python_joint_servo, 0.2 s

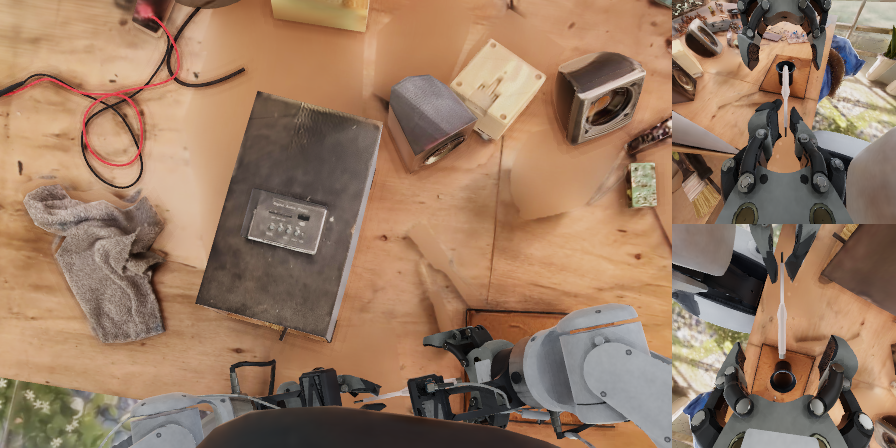R joints -27 -23 -1 -126 -50 -43 36, 198 -113 139, -19 49 -85, 93 36 0, 105. L joints 114 -61 -56 -114 98 -26 6, 165 -32 133, 34 -89 -30, -94 -35 0, 10. Camera 207 21 1054, 17 3 -98, 16 -99 0
right.servo_j([-0.468, -0.408, -0.021, -2.198, -0.865, -0.751, 0.623])
right.gripper.move(0.105)
left.servo_j([1.990, -1.068, -0.986, -1.992, 1.709, -0.446, 0.099])
left.gripper.move(0.010)

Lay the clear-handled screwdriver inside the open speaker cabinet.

right.servo_j([-0.467, -0.410, -0.021, -2.195, -0.863, -0.755, 0.623])
right.gripper.move(0.106)
left.gripper.move(0.000)
